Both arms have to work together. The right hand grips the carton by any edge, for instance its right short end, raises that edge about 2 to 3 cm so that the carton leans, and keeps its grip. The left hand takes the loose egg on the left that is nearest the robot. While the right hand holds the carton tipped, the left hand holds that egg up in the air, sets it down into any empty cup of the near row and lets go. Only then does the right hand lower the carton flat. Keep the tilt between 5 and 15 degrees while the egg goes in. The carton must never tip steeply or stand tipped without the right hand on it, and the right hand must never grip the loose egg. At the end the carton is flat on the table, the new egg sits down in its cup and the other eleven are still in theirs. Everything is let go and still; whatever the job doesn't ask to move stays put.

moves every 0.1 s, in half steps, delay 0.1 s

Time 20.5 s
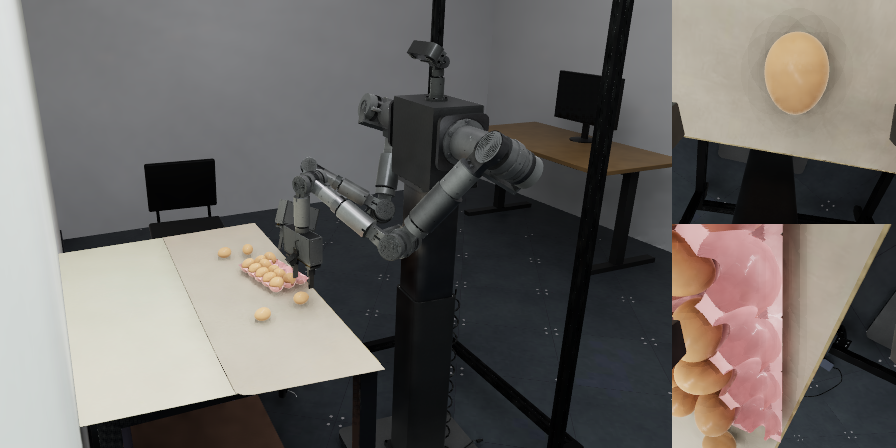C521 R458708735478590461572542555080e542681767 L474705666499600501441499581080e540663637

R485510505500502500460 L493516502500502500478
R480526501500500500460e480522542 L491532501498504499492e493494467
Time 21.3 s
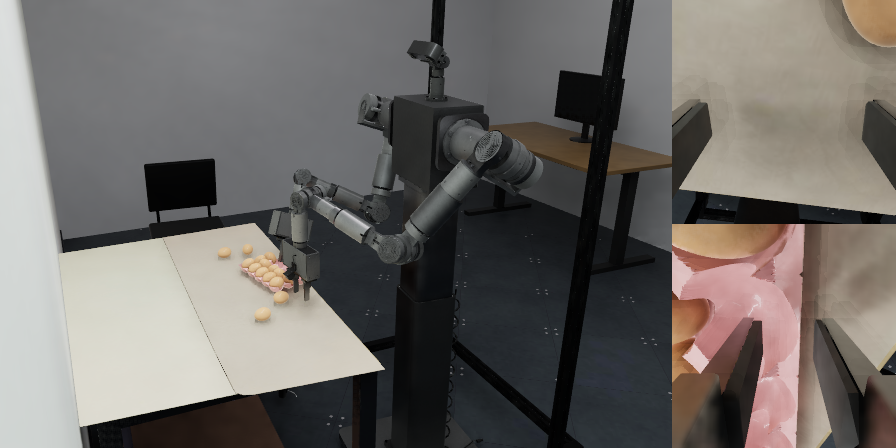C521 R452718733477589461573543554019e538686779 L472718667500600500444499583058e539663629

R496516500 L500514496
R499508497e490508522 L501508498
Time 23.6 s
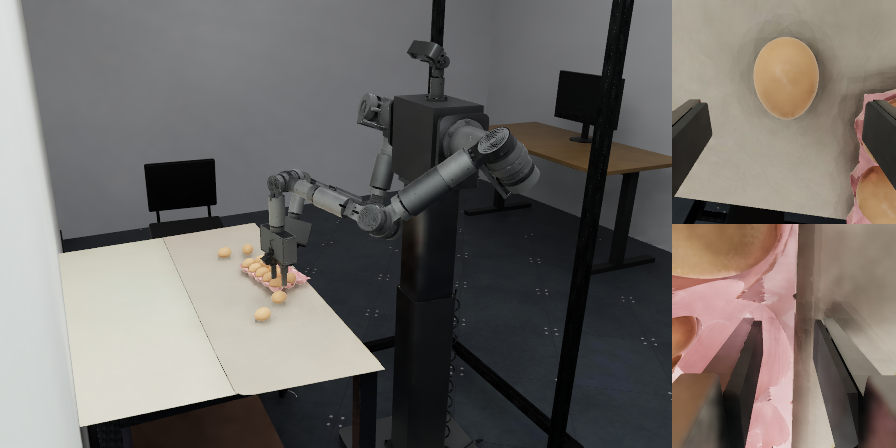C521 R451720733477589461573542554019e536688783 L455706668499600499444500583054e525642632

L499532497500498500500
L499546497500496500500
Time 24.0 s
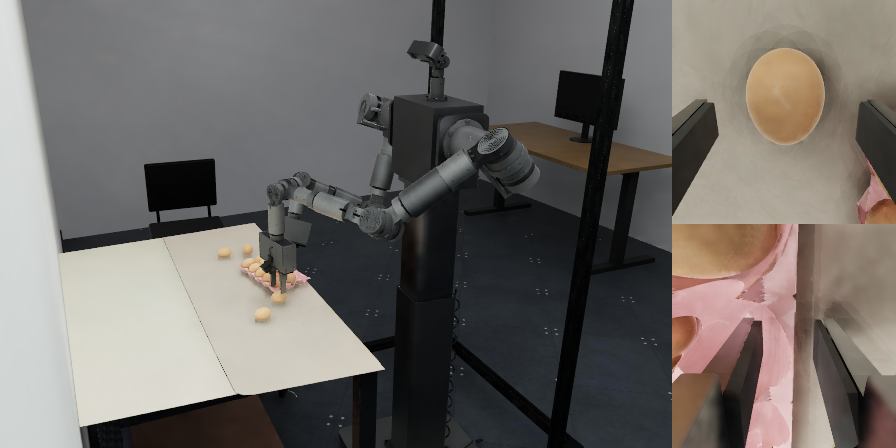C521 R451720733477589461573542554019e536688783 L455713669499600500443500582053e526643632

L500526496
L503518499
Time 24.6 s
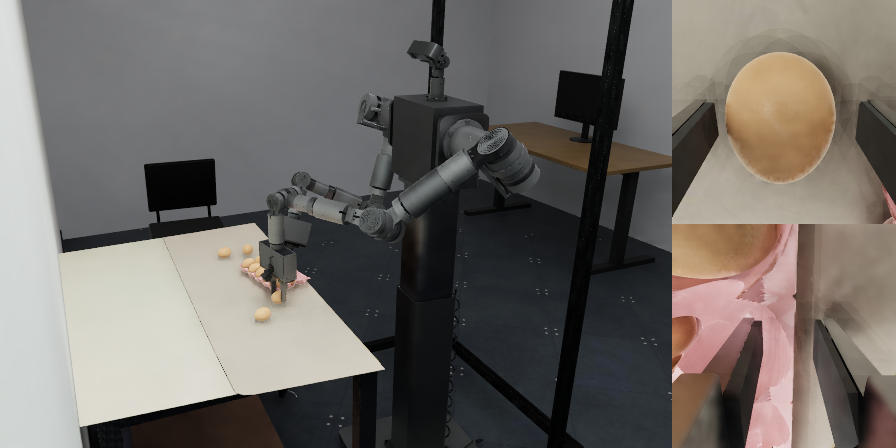C521 R451720733477589461573542554019e536688783 L455719669500600500441500581053e526644632

hold
hold
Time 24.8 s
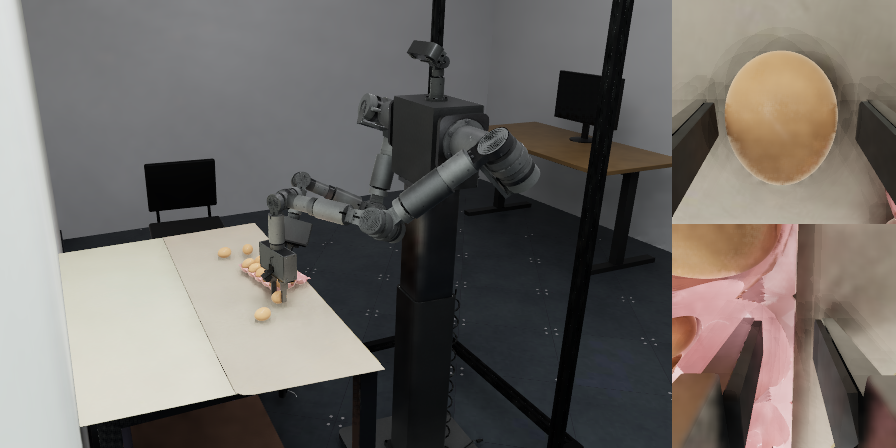C521 R451720733477589461573542554019e536688783 L455720669500600500441500581053e526644632

hold
R503500497500500500493 L500500500500500500491
R504500495500500500493 L499500502500500500490
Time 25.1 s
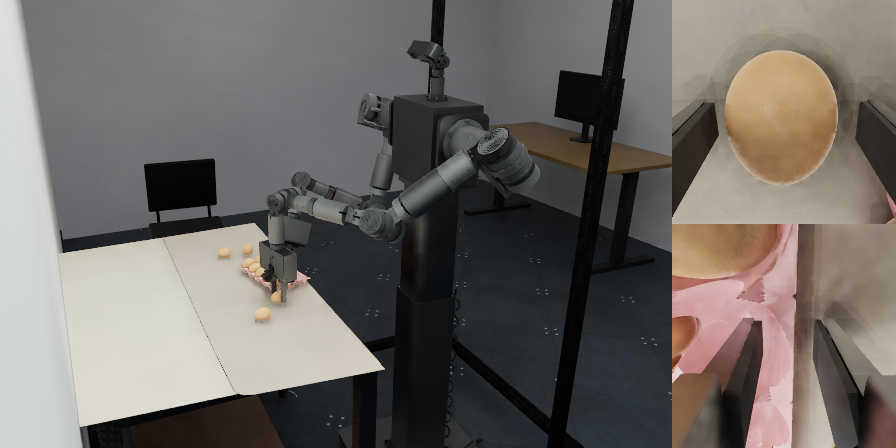C521 R451720732477589461573542554017e536688783 L455720669500600500441500581050e526644632

R501498496500500500485e493504514 L500500500500500500484
R501500498500500500487e490506515 L500500500500500500487
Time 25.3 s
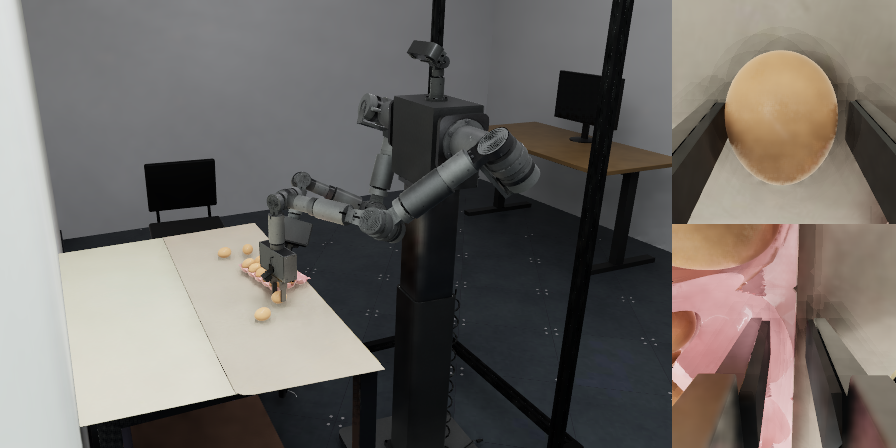C521 R452720732477589461573542554008e536688784 L455720669500600500441500581042e526644632

L500502500500500500493
L500500500500500500493
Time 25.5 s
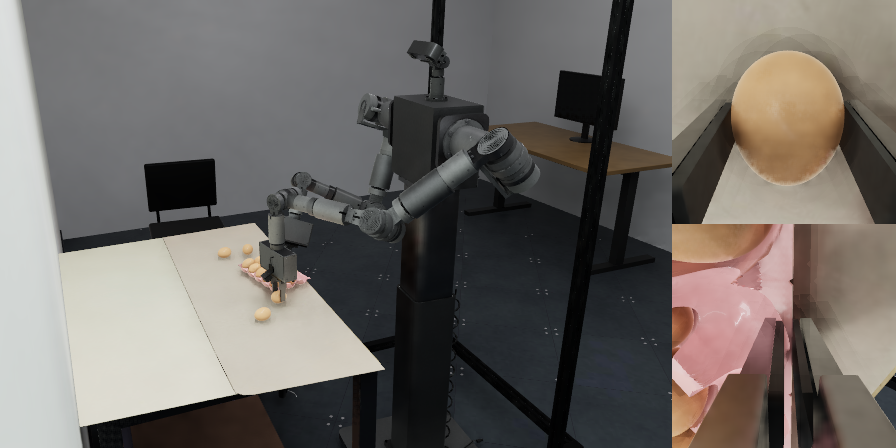C521 R452720732477589461573542554003e536689785 L455720669500600500441500581038e526644632

L500500500500500500494
R500498500503500499498 L500484500500500500504
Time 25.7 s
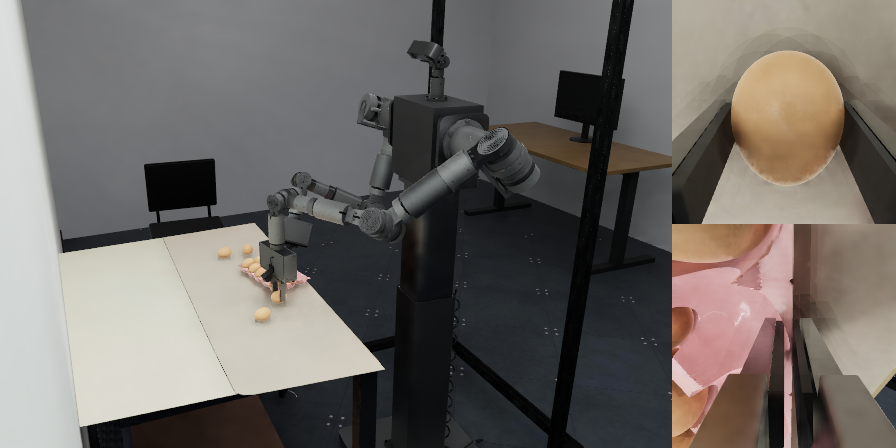C521 R452720732477589461573542554003e536689785 L455720669500600500441500581038e526644632

R500496500504500495498 L500468500500500500490
R499492497505498493498 L497436501501500503490
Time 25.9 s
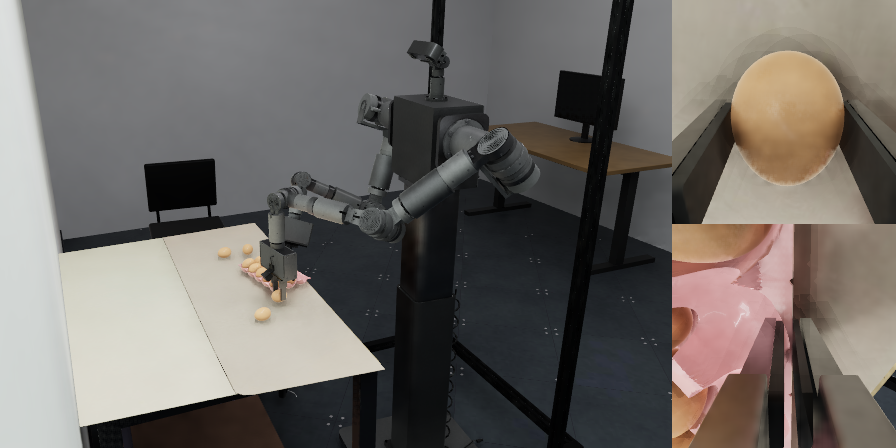C521 R452720732478590462573541554003e535689785 L455718669500600500442500581038e526644632

R498488499507500492498e452498508 L498408499503498503504
R496486499509500488498e443496509 L505404526505500504500
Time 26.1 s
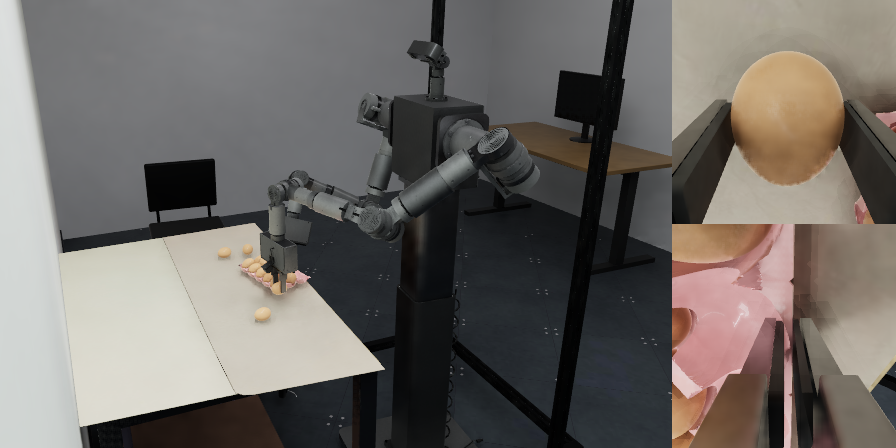C521 R453719731482592464575536556003e530688784 L456707669499600501441499581038e525642631

R493486502511500489498 L515406551504500506500
R492484499511500489498 L530460586506500507500
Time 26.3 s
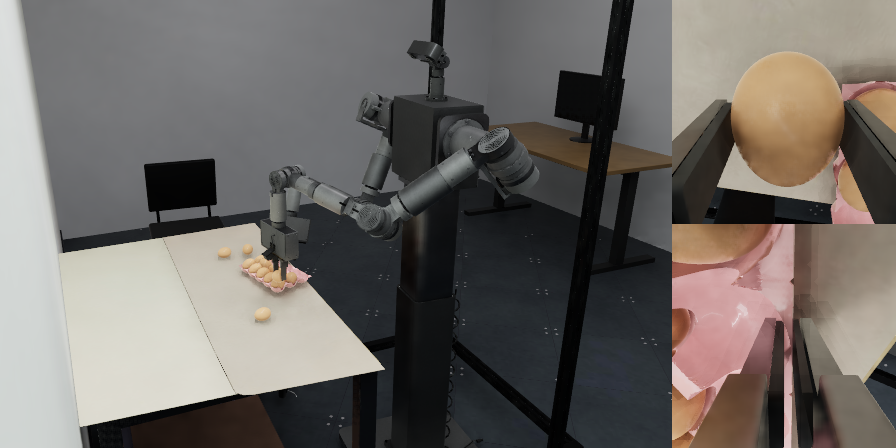C521 R452718732486593467576532557003e526687784 L457700671498600502441498580038e525641630

R493484497509500488498 L542514612509500505500e514530537
R493484495508500490498e454486498 L547534607507502503500e516532536
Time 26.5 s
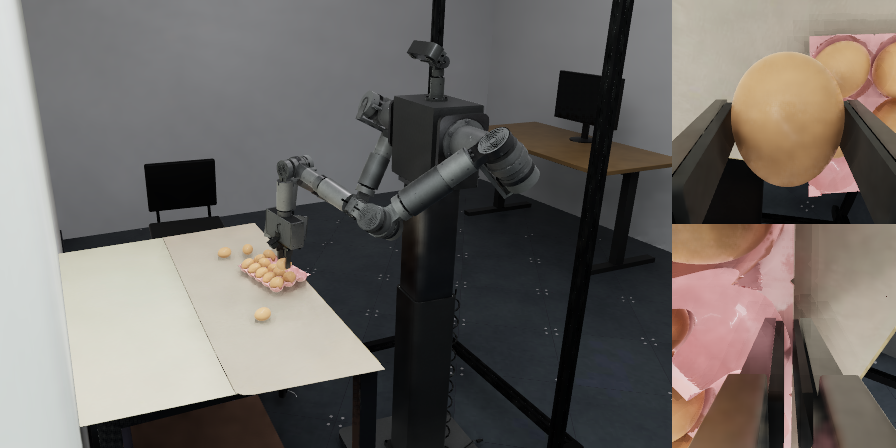C521 R452716732491595471577525559003e520685782 L462698684495600505440493580038e526643634

R495486496507500492498e457488501 L542532595505502504500
R493490502506500496498 L531522567
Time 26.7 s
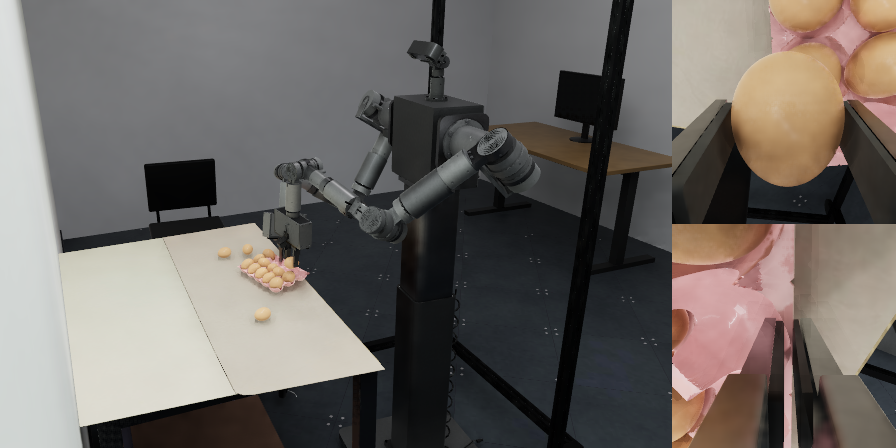C521 R452715731494596473578521559003e516684782 L466701695494600507440491580038e527645637

R496492500503502497498 L518512539
L506506517
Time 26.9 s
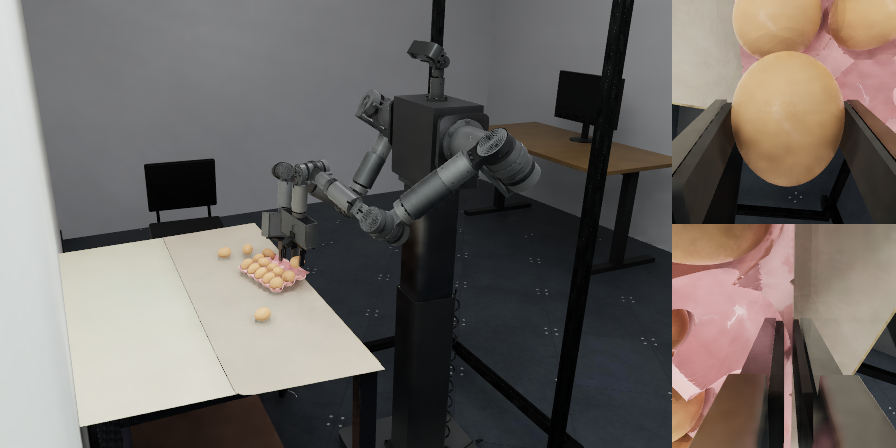C521 R451714731495597474578519559003e514683782 L468703700494600508441490580038e527645638

Le504506501
Le506510502
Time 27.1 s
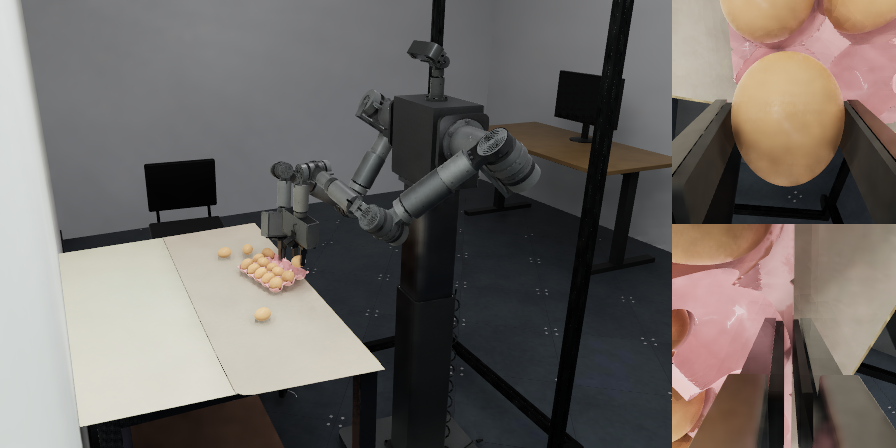C521 R451714731495597475578519559003e514683781 L469703700494600508441490580038e526644638

Le506510502
Le504508500
Le504508500
Le504508501
L498514499502498501500
L496528499
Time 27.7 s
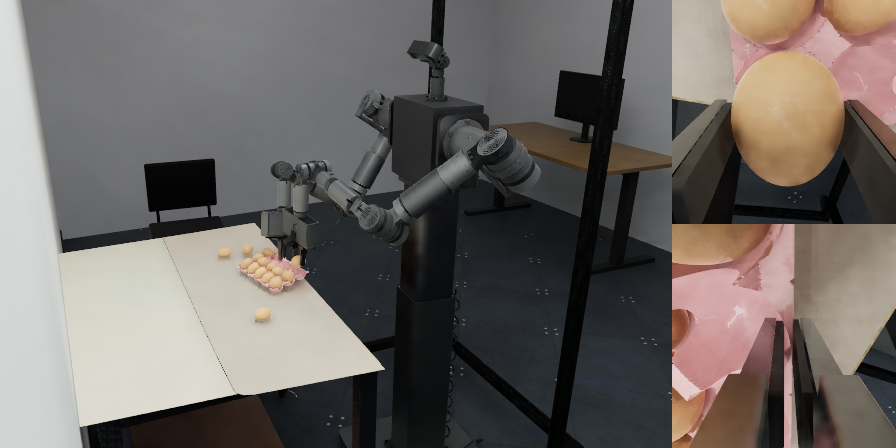C521 R451714731496597475578519559003e514683781 L468704701493599508441489580038e527645638

L500530500500496500500
L502528501
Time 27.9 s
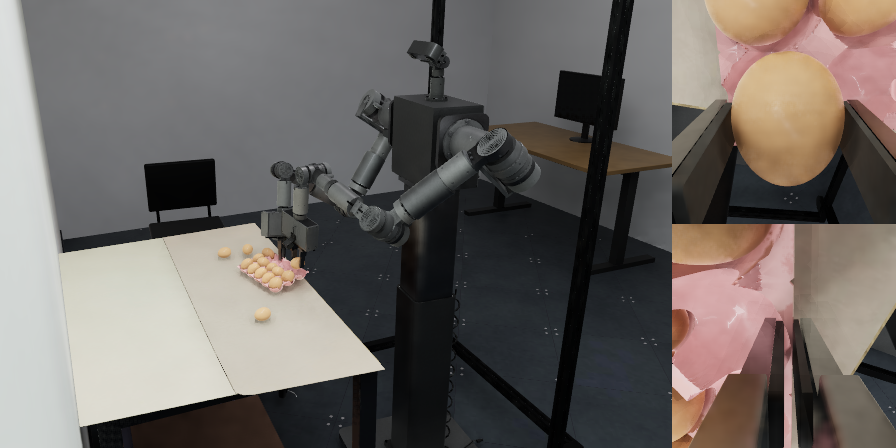C521 R451714731496597475579519559003e514683781 L468706701493599509440489579038e527646638

L504522501
L504516501
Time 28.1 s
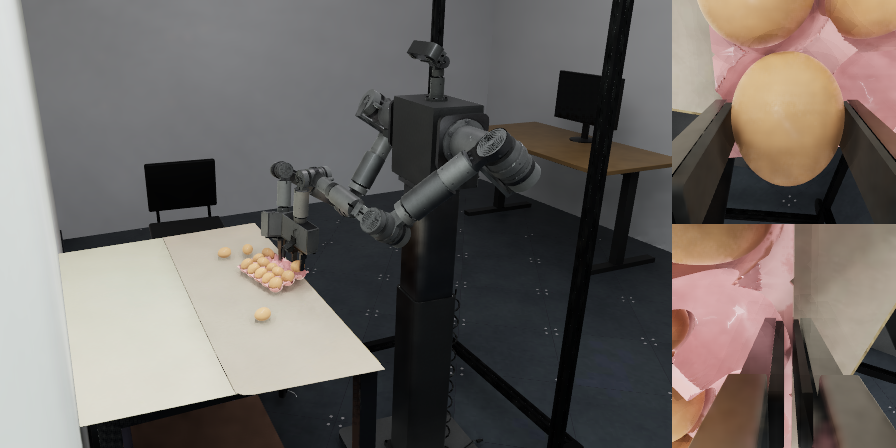C521 R451714731496597475579519559003e514683781 L468709701493599509439489579038e528647638

L502508501500500500514
L500502500500500500514e504508506
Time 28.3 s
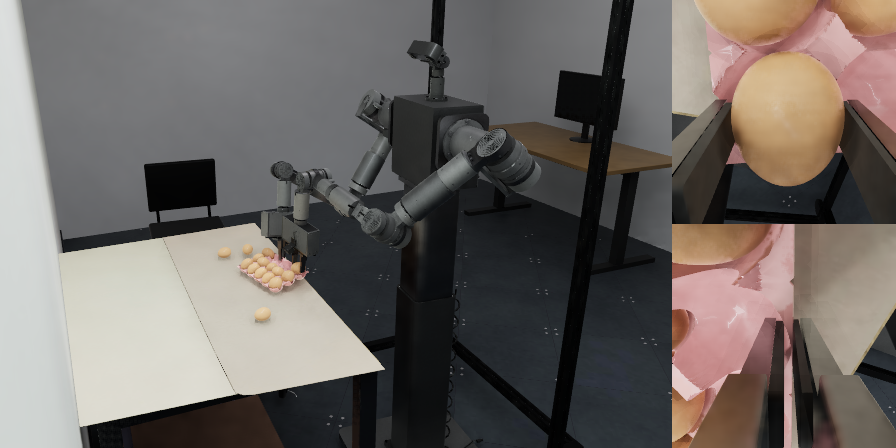C521 R451714731496597475579519559003e514683781 L468710701493599508439489579047e528648639

L500502500e504506506
hold
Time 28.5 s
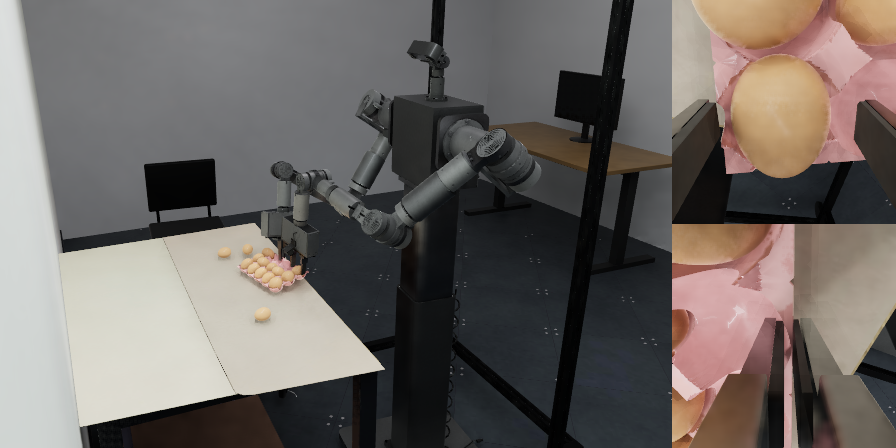C521 R451714731496597475579519559003e514683781 L468711700492599508439489578052e529648639

hold
hold
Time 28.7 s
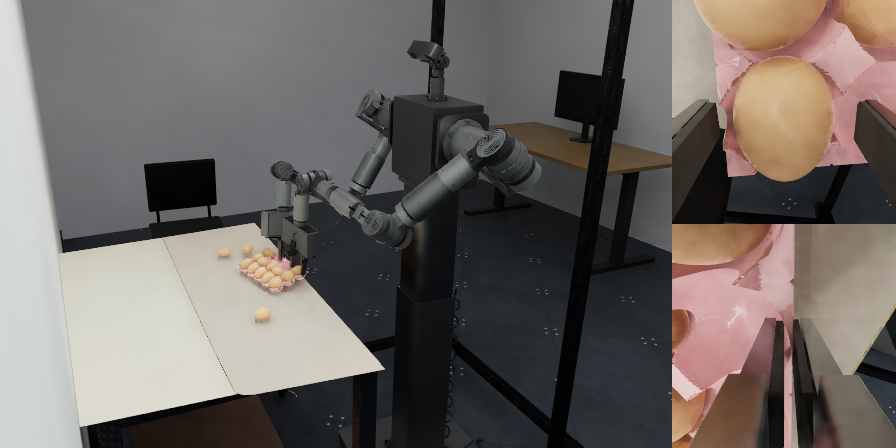C521 R451714731496597475579519559003e514683781 L468711700492599508439489578052e529648639

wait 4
L501490498
L501480498
R500502500 L505460493
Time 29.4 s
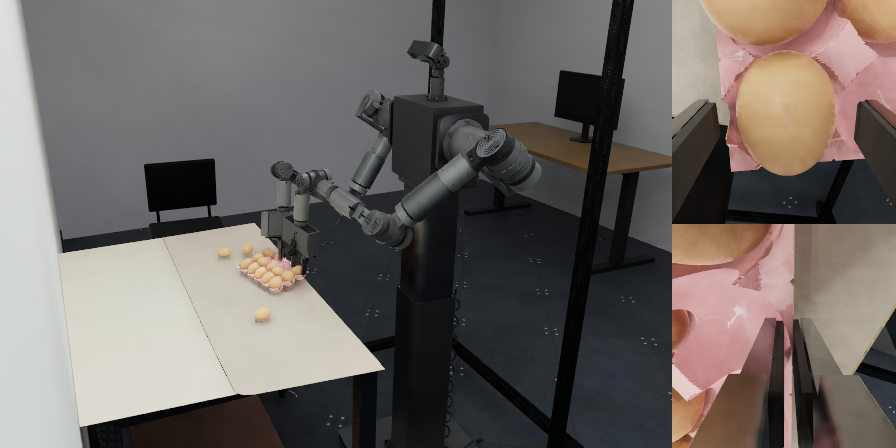C521 R451714731496597475579519559003e514683781 L468710700493599508439489579052e529648639

R502504501499500502498 L509444488
R502508501496500505498e509512522 L521446465500500500528e508514479
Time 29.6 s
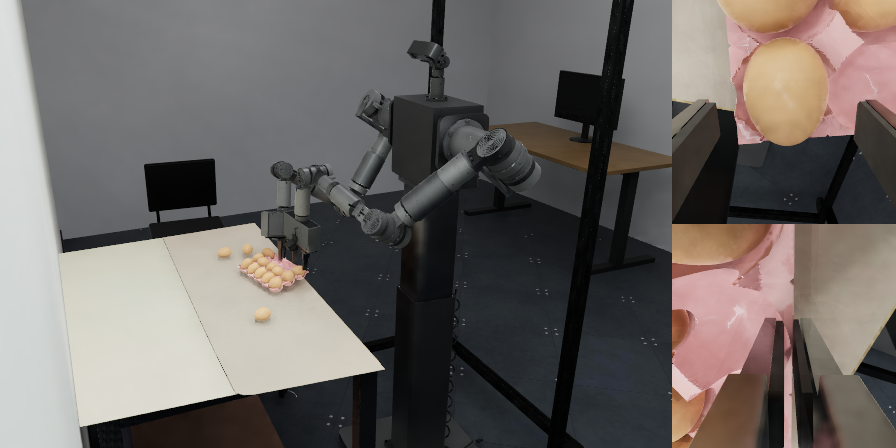C521 R451714731495597475579519559003e514683782 L469705700493599508439489579052e528647638

R504512501495498507498e513516528 L538452444500500500528e518532462
R504516508495498509498 L542472445502498501509
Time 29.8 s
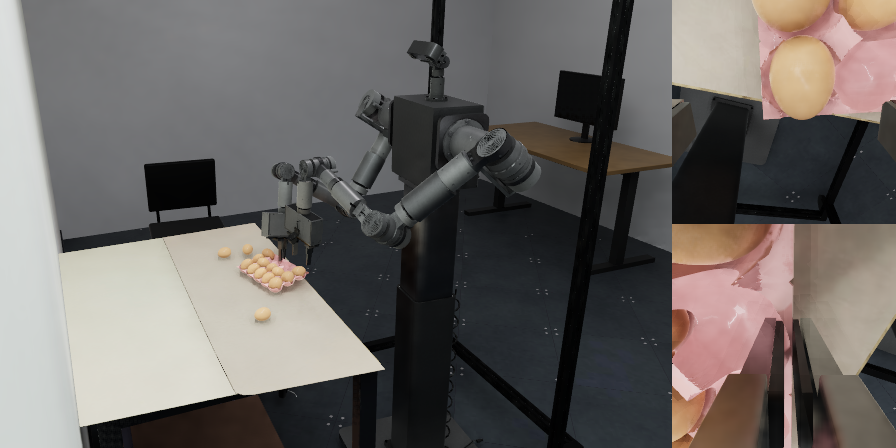C521 R451715731493596473578522559003e515684784 L472698696493599508439489579075e529649635

R502516505492500510498 L535484447
R505518504493500508498 L525492462
